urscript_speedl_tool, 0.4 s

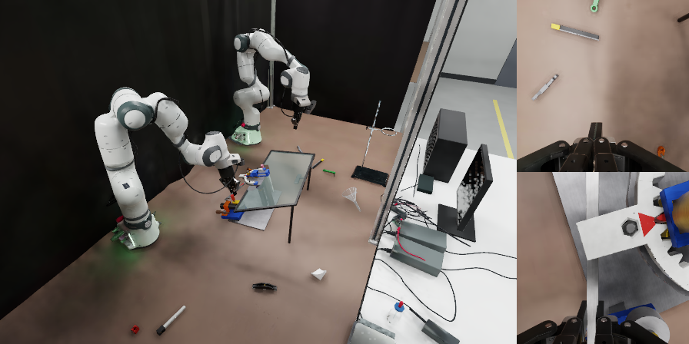R -132 1010 1182, 23 97 -10, 78 -24 -58, 12. L 226 841 1594, -4 100 4, -45 2 -89, 1. Camera 1122, 0 60 80, 100 0 0

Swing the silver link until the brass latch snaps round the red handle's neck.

speedl(in_tool([0.001, 0.024, 0.002, 0.00, 0.01, -0.14]), a=5) # right
rq_move(255) # right
speedl(in_tool([0.000, 0.000, 0.000, 0.00, 0.00, 0.00]), a=5) # left
rq_move(254) # left
